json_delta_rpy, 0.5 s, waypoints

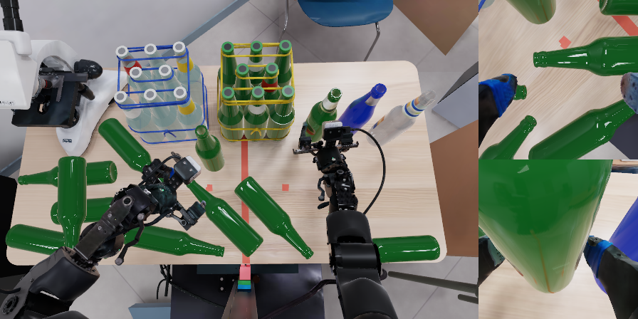R 452 -205 76, 91 8 -40, 9 -100 0, 66. L 267 132 154, 29 -31 -91, -73 -68 1, 91. Camera 155 -4 873, 25 2 -97, -1 -100 -2

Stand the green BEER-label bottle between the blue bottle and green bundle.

{"right": {"position": {"x": -0.3, "y": 4.8, "z": -0.1}, "rotation": {"roll": -0.1, "pitch": 0.2, "yaw": 1.3}, "grip": 0.26}, "left": {"position": {"x": 0.0, "y": -0.1, "z": 0.0}, "rotation": {"roll": 0.1, "pitch": 0.1, "yaw": 0.1}, "grip": 1.00}}
